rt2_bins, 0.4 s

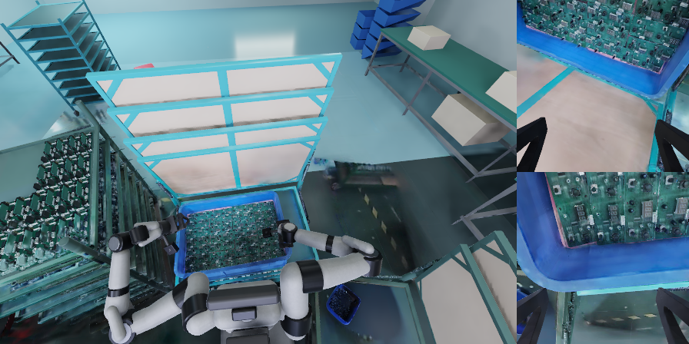R 313 -185 152, 3 -2 -100, 100 0 3, 90. L 338 294 350, 49 -30 -82, -14 90 -42, 89. Camera -76 -41 1218, 61 -3 -79, -8 -100 -2

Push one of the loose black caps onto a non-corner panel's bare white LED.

0 128 128 128 128 128 128 2 156 134 118 82 146 131 3
